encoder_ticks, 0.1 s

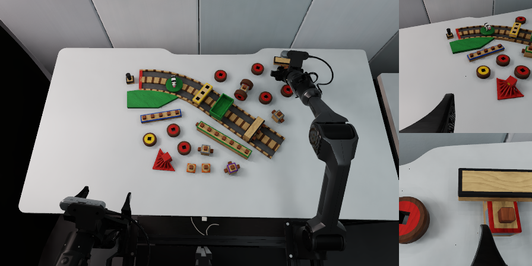R joints 3 141 -104 -31 15 34, 624 -297 52, 71 -8 -70, -12 -99 -1, 47. L joints -4 1 -32 -3 62 8, 92 272 279, 85 -5 -53, -11 -99 -9, 100. Camera -5 37 954, 37 1 -93, 2 -100 0
2079,3656,870,1698,2218,2437,47,2005,2057,1680,2013,2751,2134,100

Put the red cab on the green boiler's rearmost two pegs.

2078,3658,865,1688,2216,2444,46,2005,2057,1680,2013,2751,2134,100
